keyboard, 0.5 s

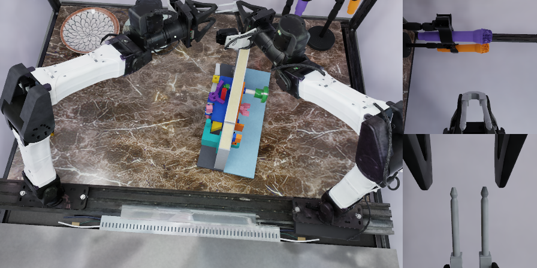R 112 604 605, -53 2 85, 5 -100 5, 27. L 39 602 585, 85 7 52, 5 -100 6, 39. Camera 926, 2 92 39, 100 -2 0

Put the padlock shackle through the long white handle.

R> x11 L> d11 f2 w7 j1
